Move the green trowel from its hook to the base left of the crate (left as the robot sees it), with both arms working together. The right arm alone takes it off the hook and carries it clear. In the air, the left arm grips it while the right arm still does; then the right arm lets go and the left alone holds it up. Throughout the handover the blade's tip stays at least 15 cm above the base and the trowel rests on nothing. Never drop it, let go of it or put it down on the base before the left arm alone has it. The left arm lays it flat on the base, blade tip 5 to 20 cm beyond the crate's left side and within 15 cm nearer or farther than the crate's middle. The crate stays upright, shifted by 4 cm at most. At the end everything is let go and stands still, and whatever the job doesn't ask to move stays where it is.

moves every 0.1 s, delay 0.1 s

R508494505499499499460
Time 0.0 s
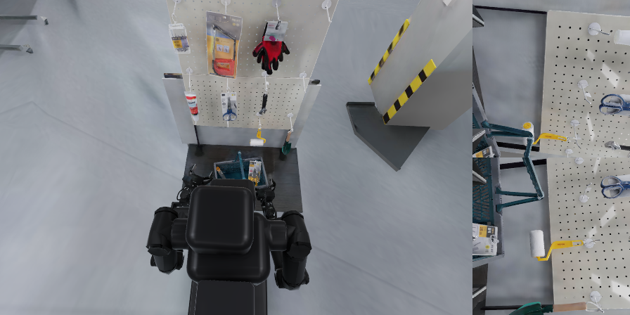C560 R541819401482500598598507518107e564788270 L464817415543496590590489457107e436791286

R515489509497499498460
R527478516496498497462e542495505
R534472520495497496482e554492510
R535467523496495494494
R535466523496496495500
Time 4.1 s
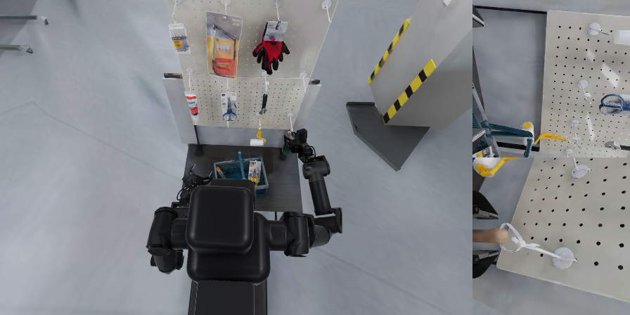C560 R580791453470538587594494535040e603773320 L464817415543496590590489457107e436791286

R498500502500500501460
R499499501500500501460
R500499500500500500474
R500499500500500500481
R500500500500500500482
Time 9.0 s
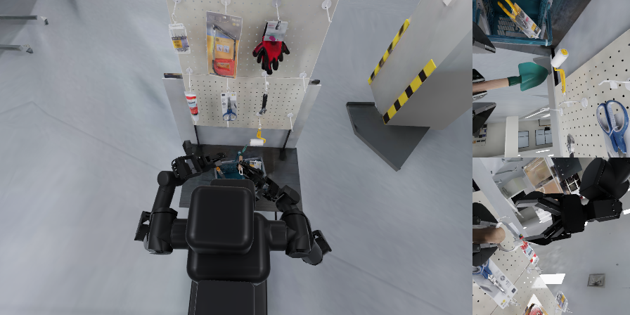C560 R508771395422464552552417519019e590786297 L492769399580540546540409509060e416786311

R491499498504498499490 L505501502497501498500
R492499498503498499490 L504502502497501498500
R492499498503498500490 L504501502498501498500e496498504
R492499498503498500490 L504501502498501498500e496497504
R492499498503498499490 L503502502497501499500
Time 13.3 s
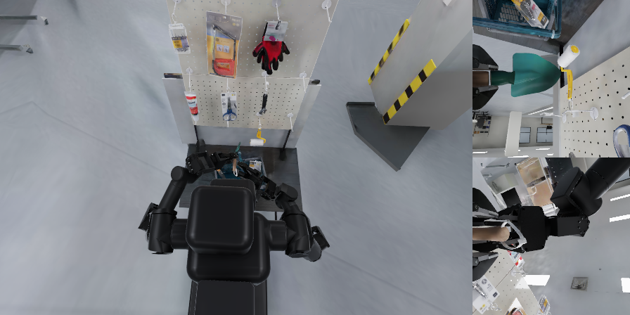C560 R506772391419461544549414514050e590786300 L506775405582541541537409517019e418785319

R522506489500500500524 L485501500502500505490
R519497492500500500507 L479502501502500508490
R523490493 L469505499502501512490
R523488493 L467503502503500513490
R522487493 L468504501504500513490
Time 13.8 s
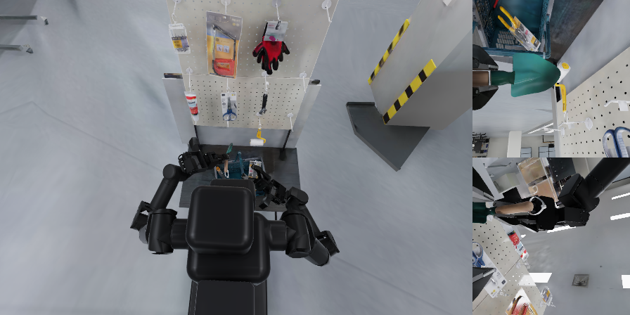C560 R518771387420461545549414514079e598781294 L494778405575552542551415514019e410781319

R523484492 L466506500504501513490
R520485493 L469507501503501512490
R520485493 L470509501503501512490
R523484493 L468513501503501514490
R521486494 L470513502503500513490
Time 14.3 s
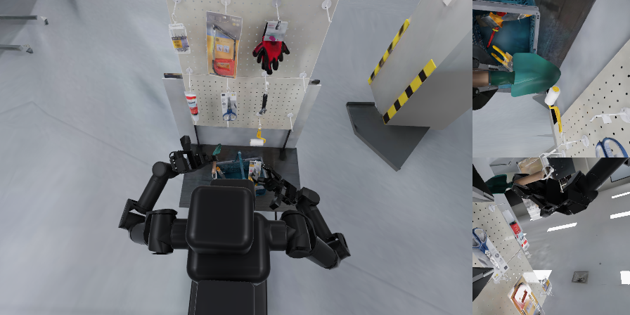C560 R530763384420461545550414514079e606775291 L478782405563564544569428507019e400774319

R515490495 L473516502503500512490
R512492495 L472521501503500513490
R510493496 L475521500502500512490
R505496498 L478523500502500512490e489491495
R500499498 L478528500502500512490e490492495
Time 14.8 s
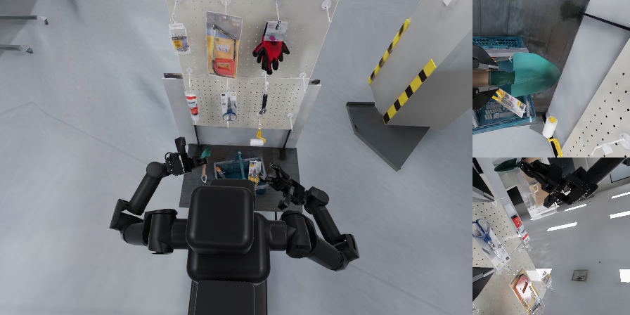C560 R537759382420461545549414514079e612770288 L465791406548574548583445503019e393770317

R499499498 L479530499501501512490
L483532499501501512490
L486534500502500511490
L488536498501501510490
L493524497500501506490
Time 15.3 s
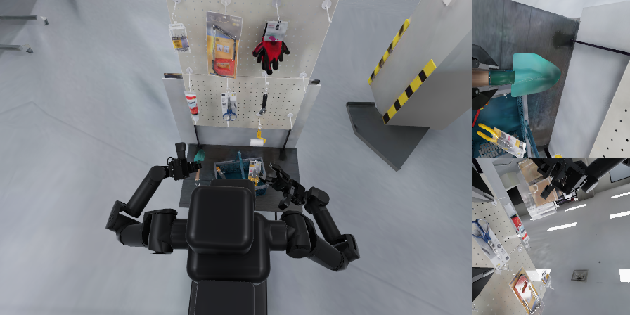C560 R537758382419461545549414514079e612769288 L455806407531580551593463500019e391768314

L496524499500500506490
L495532500501500508490
L496538498501501508490
L497525498500501505490
L499525499500500504490
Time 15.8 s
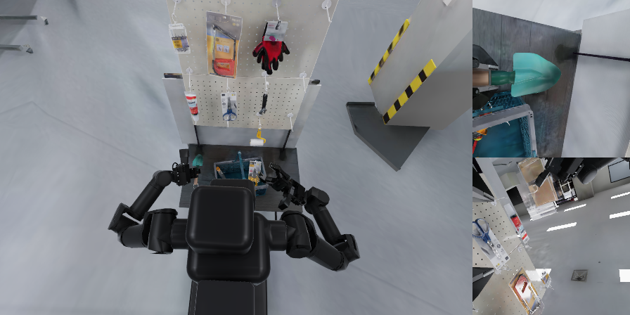C560 R537758382419461545549414514079e612769288 L452820407522582553597475499019e393771313

L499531501501500506490
L501538498500500506490
L502525498500500504490
L501525499500501504490
L500531501501501506490
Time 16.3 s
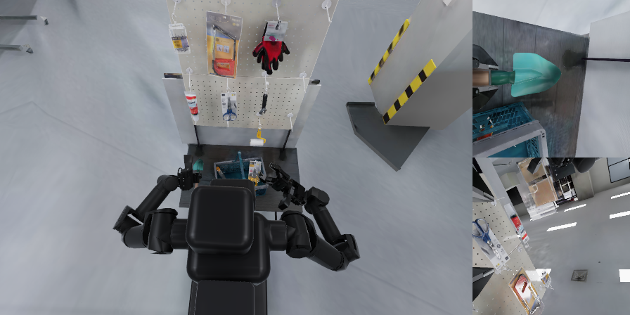C560 R537758382419461545549414514079e612769288 L451834407514583554599484498019e396774312

L501538500501500506490
L503523500501500503490
L502524499500500504490
L500530502501500506490
L502534499500501505490
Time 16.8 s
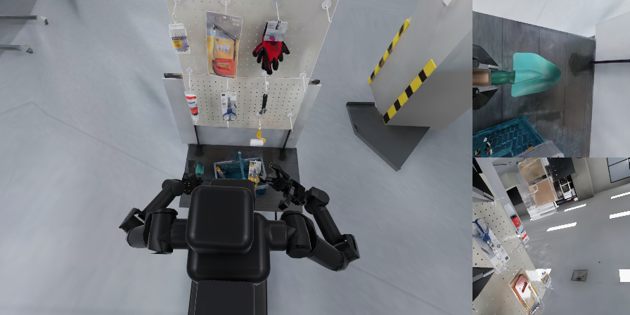C560 R537758382419461545549414514079e612769288 L451851408506583556600495497019e402778313

L502522500501501503490
L501517501501500503490
L501516501
L502516500
L501513501500500502490
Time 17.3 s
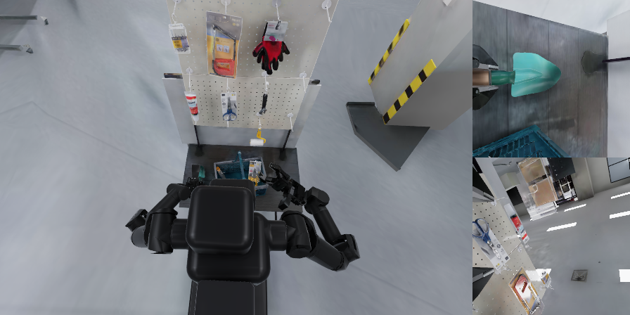C560 R537758382419461545549414514079e612769288 L451860408503582557600498497019e406780314

L501510501
L501507502
L500506502
L500506501
L501507501
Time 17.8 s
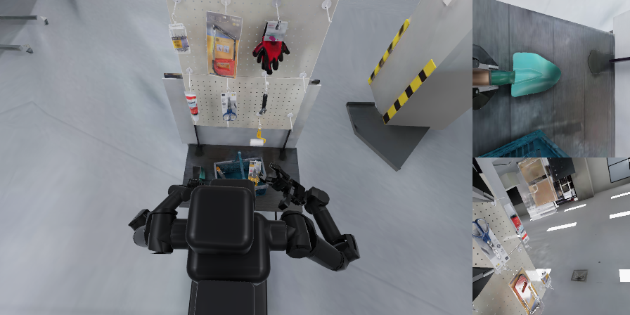C560 R537758382419461545549414514079e612769288 L451865408502583556600500497019e408781314

L501507501
L501504501
hold
hold
hold
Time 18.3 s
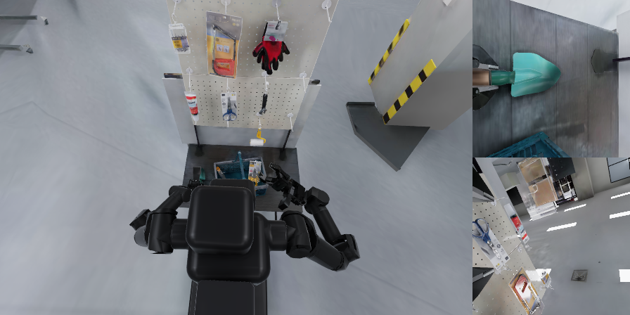C560 R537758382419461545549414514079e612769288 L451867408502583556600500497019e409782315

hold
hold
hold
L500500500500500500526
L500500500500500500526
L500500500500500500522
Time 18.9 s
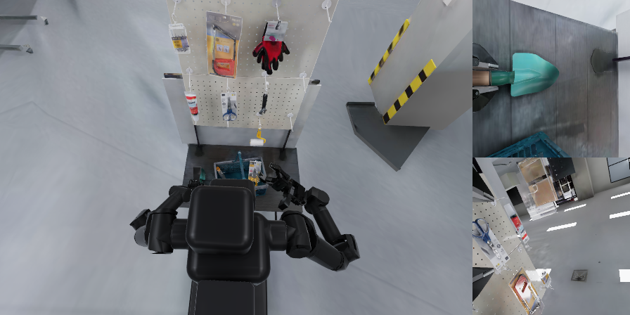C560 R537758382419461545549414514079e612769288 L451867408502582557600500497030e409782315

L500500500500500500506
hold
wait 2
L500490498
L500480497
L499465493
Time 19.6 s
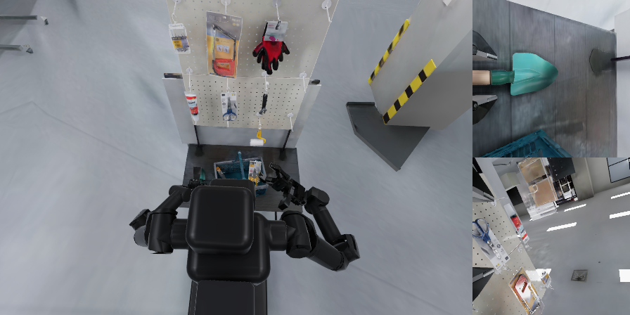C560 R537758382419461545549414514079e612769288 L452864408502582557600500497044e408781314

L498455488
L499451486
L499452484
L499462486
L499472490
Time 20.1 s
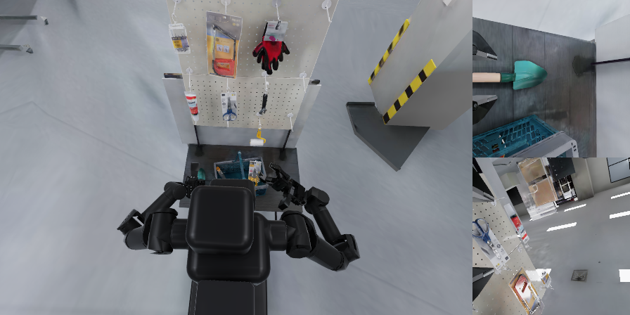C560 R537758382419461545549414514079e612769288 L451842401502582557600500497044e399777310

L499487494
L499496498
L499500498
hold
hold
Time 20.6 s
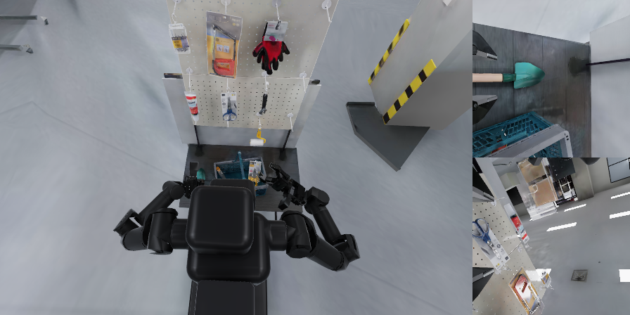C560 R537758382419461545549414514079e612769288 L451837400502582557600500497044e397775308

hold
hold
hold
hold
hold
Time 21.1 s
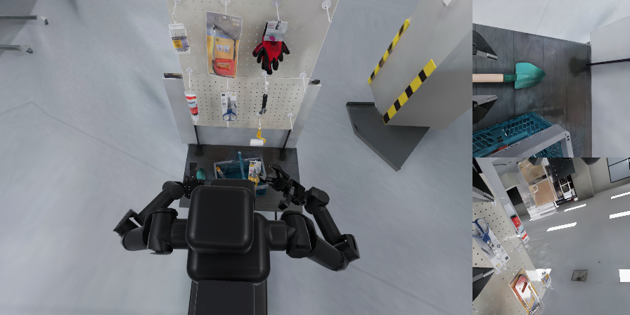C560 R537758382419461545549414514079e612769288 L451837399502582557600500497044e396775308

hold
hold
hold
hold
hold
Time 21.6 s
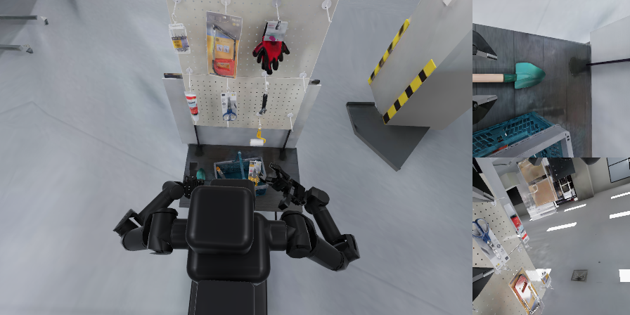C560 R537758382419461545549414514079e612769288 L451837399502582557600500497044e396775308

done
